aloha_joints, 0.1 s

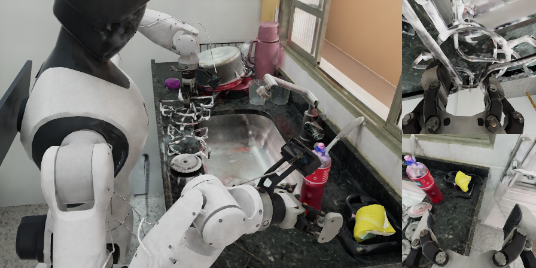R joints -82 -42 120 -131 -25 1 64, 454 -340 421, 91 27 -31, 29 -96 1, 120. L joints 79 29 -69 -111 -20 -10 -64, 293 465 259, 0 0 -100, -32 -95 0, 53. Camera 150 -827 906, 13 84 -52, 99 -15 0
[1.377, 0.501, -1.202, -1.942, -0.357, -0.168, -1.124, 0.44, -1.435, -0.726, 2.094, -2.280, -0.438, 0.019, 1.118, 1.00]

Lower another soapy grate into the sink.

[1.335, 0.537, -1.211, -1.936, -0.402, -0.191, -1.165, 0.10, -1.435, -0.726, 2.094, -2.280, -0.438, 0.019, 1.118, 1.00]
